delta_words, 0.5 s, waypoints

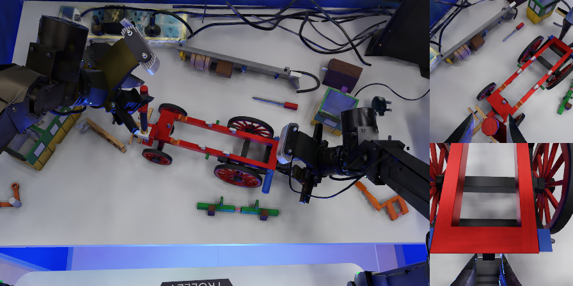R 185 813 292, -68 71 19, 27 0 96, 22. L -85 629 351, 60 71 37, 52 0 -85, 32. Camera 856, 5 92 38, 100 -6 0

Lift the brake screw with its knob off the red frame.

R tipaway 0 close 22 L right 1 down 2 near 1 tipaway 0 close 32
